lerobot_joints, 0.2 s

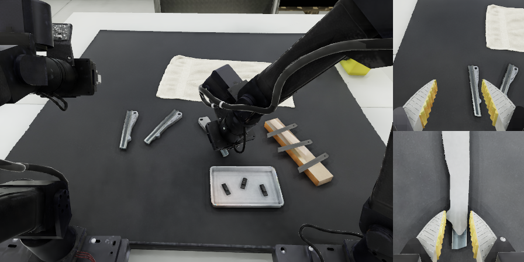R joints 45 105 47 -7 9 18, 291 -23 21, 42 19 -89, 41 -91 0, 24. L joints 5 45 31 -21 0 0, 287 278 204, 82 3 -58, 4 -100 0, 49. Camera -185 19 509, 73 3 -69, 4 -100 0
{"right_j1.pos": 44.9, "right_j2.pos": 104.6, "right_j3.pos": 47.3, "right_j4.pos": -6.7, "right_j5.pos": 8.5, "right_j6.pos": 17.9, "right_grip.pos": 27, "left_j1.pos": 5.0, "left_j2.pos": 45.4, "left_j3.pos": 30.7, "left_j4.pos": -20.9, "left_j5.pos": 0.0, "left_j6.pos": 0.1, "left_grip.pos": 55}

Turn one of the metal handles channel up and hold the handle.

{"right_j1.pos": 44.9, "right_j2.pos": 104.6, "right_j3.pos": 47.3, "right_j4.pos": -6.7, "right_j5.pos": 8.5, "right_j6.pos": 17.9, "right_grip.pos": 0, "left_j1.pos": 4.9, "left_j2.pos": 45.4, "left_j3.pos": 30.7, "left_j4.pos": -20.9, "left_j5.pos": 0.0, "left_j6.pos": 0.1, "left_grip.pos": 54}
